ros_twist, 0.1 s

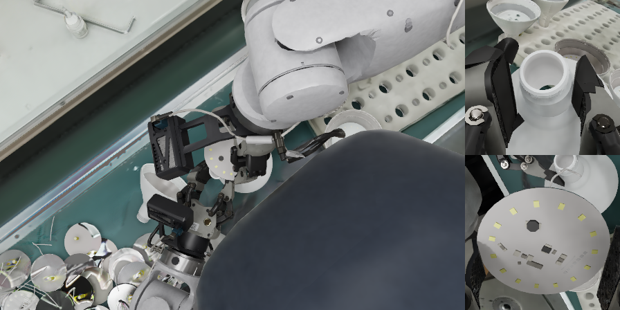R 274 -45 400, -2 29 -96, 89 -43 -15, 77. L 288 -26 239, 51 -86 7, -84 -48 25, 32. Camera 190 25 1049, 13 -10 -99, -62 -78 0

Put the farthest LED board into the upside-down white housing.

right_twist: {linear: {x: 0.000, y: 0.000, z: 0.000}, angular: {x: 0.00, y: 0.00, z: 0.00}}
right_gripper: {position: 0.066}
left_twist: {linear: {x: -0.054, y: -0.009, z: 0.053}, angular: {x: -0.37, y: 0.01, z: 0.10}}
left_gripper: {position: 0.000}
